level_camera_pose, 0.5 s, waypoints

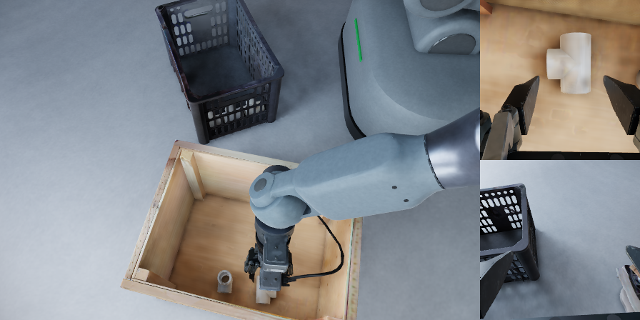R 70 464 1042, -80 57 -16, -21 -2 98, 101. L 48 801 92, -2 94 -34, -100 0 6, 60. Camera 862, -2 89 46, 100 2 0
R517616511420557484479498598101 L512700273498594466400500506060

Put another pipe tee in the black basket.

L512709269498594466400499506061
